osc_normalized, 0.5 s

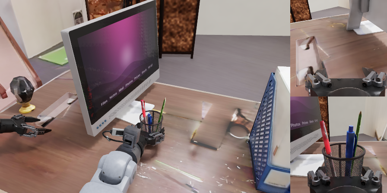R 602 -186 66, 94 23 -25, 24 -97 0, 81. L 370 173 45, 85 -9 -52, -11 -99 0, 89. Camera 53 -554 637, 67 50 -55, 59 -80 0

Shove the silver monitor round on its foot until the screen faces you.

[0.000, 0.000, 0.000, 0.000, 0.000, 0.000, -0.69, 0.087, -0.462, -0.005, 0.004, 0.064, -0.071, -1.00]
